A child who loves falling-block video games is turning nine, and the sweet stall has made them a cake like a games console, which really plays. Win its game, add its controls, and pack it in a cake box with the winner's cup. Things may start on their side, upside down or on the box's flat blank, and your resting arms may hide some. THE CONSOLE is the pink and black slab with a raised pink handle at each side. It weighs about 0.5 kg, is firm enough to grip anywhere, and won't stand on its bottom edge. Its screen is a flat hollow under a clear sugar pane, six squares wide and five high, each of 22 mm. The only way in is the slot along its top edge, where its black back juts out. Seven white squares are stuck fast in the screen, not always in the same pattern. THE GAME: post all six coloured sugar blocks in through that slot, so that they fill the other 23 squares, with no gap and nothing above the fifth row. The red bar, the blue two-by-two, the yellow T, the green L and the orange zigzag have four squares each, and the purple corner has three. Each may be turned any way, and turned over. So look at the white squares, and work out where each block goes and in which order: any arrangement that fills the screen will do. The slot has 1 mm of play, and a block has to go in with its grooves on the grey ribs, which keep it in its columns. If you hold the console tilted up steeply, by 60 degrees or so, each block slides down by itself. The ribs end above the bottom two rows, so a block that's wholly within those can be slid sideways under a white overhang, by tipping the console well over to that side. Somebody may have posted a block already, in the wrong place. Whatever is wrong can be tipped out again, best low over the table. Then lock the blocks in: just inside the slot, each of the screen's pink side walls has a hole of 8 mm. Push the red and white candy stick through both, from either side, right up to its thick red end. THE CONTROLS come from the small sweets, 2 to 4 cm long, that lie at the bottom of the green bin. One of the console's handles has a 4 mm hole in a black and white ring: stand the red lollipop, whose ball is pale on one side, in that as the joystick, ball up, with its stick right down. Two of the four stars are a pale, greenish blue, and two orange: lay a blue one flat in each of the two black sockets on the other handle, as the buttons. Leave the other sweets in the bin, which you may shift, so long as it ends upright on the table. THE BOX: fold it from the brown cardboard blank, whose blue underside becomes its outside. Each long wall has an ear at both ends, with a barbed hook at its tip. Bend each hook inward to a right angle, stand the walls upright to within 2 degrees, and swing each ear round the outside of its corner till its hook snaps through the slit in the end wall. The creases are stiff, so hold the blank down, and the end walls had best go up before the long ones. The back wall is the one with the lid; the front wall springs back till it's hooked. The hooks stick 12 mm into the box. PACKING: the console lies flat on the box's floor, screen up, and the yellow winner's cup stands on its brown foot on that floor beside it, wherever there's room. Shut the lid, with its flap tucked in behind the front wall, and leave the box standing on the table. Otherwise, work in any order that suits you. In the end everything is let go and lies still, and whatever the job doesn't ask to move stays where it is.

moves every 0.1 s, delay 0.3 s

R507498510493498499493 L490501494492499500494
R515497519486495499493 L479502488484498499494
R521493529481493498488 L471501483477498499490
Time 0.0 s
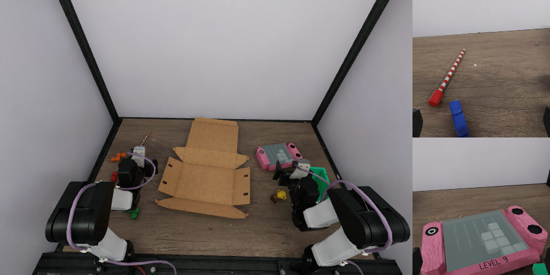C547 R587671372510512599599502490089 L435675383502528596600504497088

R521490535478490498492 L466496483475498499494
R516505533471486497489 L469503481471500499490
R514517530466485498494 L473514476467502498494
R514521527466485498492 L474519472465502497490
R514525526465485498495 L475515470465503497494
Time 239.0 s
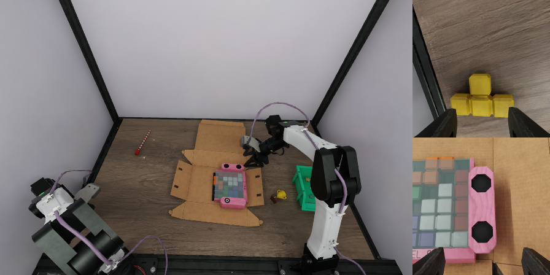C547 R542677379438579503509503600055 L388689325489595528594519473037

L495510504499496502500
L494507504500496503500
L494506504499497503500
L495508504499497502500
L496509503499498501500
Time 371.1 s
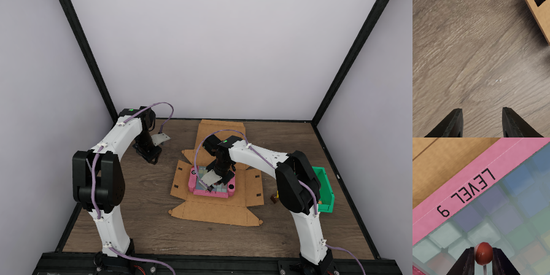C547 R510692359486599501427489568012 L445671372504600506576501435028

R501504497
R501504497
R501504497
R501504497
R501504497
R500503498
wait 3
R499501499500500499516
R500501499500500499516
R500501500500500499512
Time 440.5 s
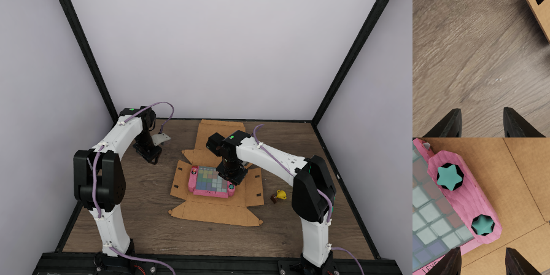C547 R526678353511599509579497439031 L445671372504600504575500434030

R499491501
R499491501
R499491501
R499491501
R498491501
R498491501
R498492501
R499494501
R500495501
R500496501
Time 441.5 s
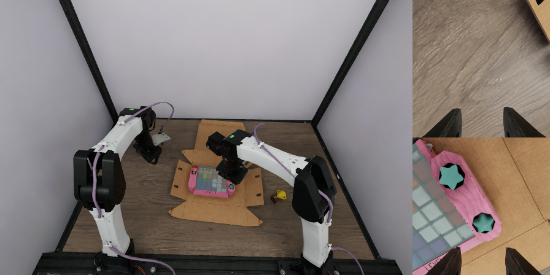C547 R526677353511599509579497439031 L445671372504600504575500434030

R499496501
R500495501
R500496501
R500496501
R510496492501496505500 L506501488499495496500
R520496484502493508500 L512503476498490493500
R530497474502489512500 L516504465498485490500
R530497472502486515500 L519503462498482488500
R523501477502485515500 L519502469499483488500
R520505478502483516500 L520504472498482488500
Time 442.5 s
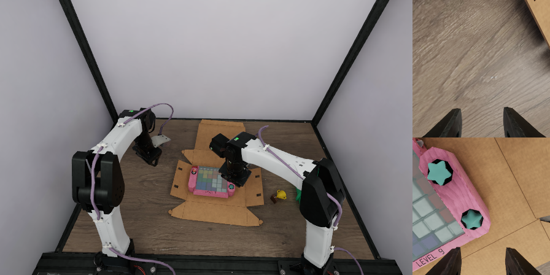C547 R530676349509599510581499441031 L445672368505600503578498437030

R519507476502482516500 L521507471497482488500
R519508476501483515500 L520508471497483488500
R519505475502482516500 L520506469497483488500
R518504474502481516500 L520505470498482487500
R518507473502481515500 L520506472497483488500
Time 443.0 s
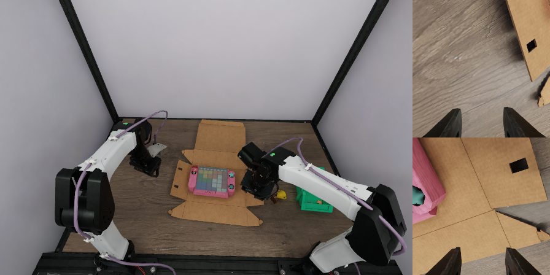C547 R544674337492599513587513452031 L449672355515599503588488455030

R519508471502480515500 L521507470497482487500
R519510470502479516500 L522507469496482487500
R516512472501480514500 L520507471496483488500
R505518479499483511500 L520508472496483488500
R494523486498485508500 L519509476496484488500
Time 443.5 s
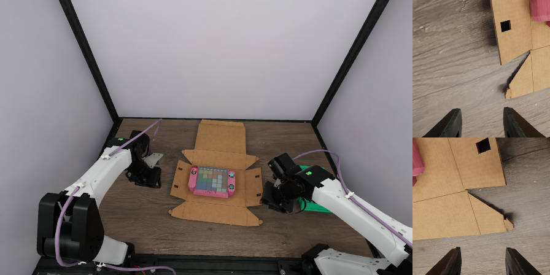C547 R555674326475596515589529466031 L453673343525597505594477474030

R489526491497488506500 L518512476496485489500
R489523497498492505500 L516510481496488491500
R489515501500494505500 L514512490497491493500
R491510503501495505500 L511514496497495494500
R491508502500496504500 L509516499497497496500
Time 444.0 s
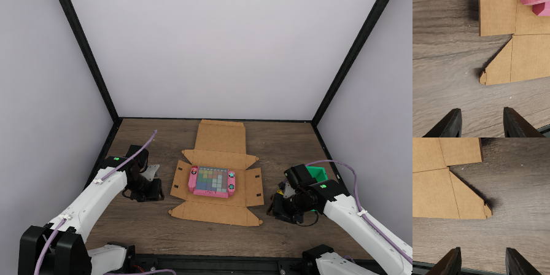C547 R559679320466593511590536476031 L458675332534594509594467492030

R492507500500496504500 L508516499498498496500
R493507500499496504500 L508515500498499497500
R493507499499496504500 L509516499498499497500
R494507499499496504500 L509515499498500497500
R493507499499496504500 L508513499498500497500
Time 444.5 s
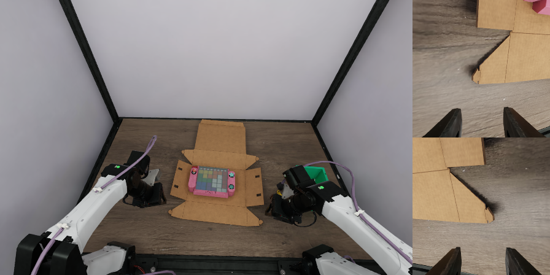C547 R559681320465593512590537478031 L460678330536593510593464498030

R494507499499497504500 L507511499
R493507499499497504500 L506509499
R494508499499497503500 L506508498
R494507499499497504500 L505508497497500498500
R494507499499497504500 L505508497497501498500
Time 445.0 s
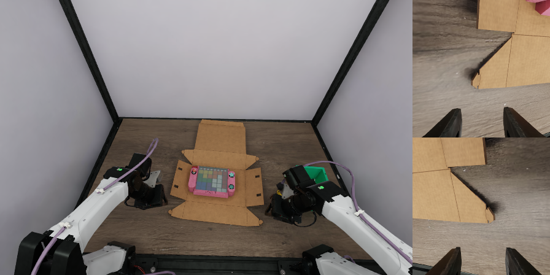C547 R559681320465593512590537478031 L460680330537592511593463499030

R494507499499497503500 L505508497497501498500
R493507499499497503500 L505508497497501498500
R494507500499497504500 L505508497497501498500
R494507500499497504500 L505508497497501498500
R494507500499497503500 L505508497497501498500
R494507499499497503500 L505507497
R494507499499497503500 L504504498
R494507500499497503500 L502501499
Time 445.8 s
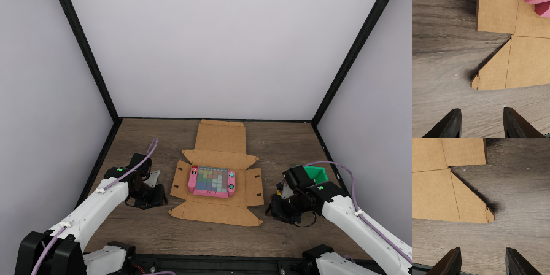C547 R558681320465593512590537478031 L461681330538592511593462499030

R494507500499497503500
R494507500499497503500
R494507500499497503500
R494507500499497503500
R495506499498497503500
R496504499499498503500
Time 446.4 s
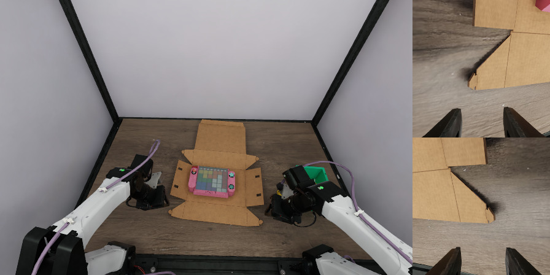C547 R558681320464593512590537478031 L462682330539592509592461499030

R497501500
hold
hold
hold
hold
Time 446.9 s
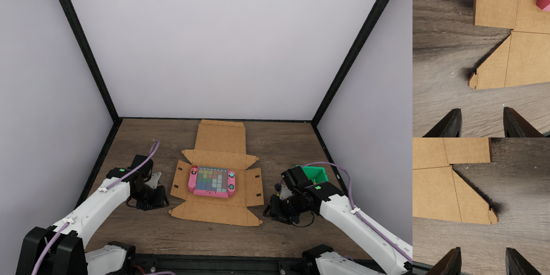C547 R557682320462592510590539480031 L462682329539592509592461499030

R497510499505498497500 L504510501507500503500
R494520500511498494500 L507519501512501505500
R495519500511499493500 L506518501512500505500
R497517507513502493500 L503515509514498506500
R498512514513505494500 L502512516515497506500
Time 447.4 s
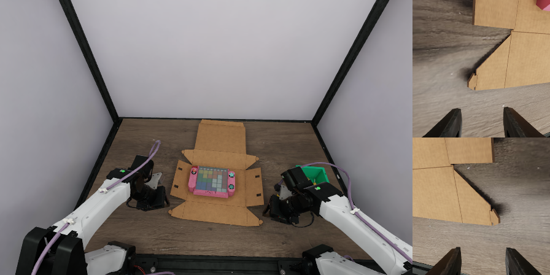C547 R556684319462592511590539482031 L463684328539592509592461498030

R499514514513505494500 L502514514515497506500
R498513511511504494500 L502513512513498506500
R500507513510505496500 L500506514512497504500
R500504513508506498500 L499503515510497503500
R500504512506506498500 L499503513508497503500
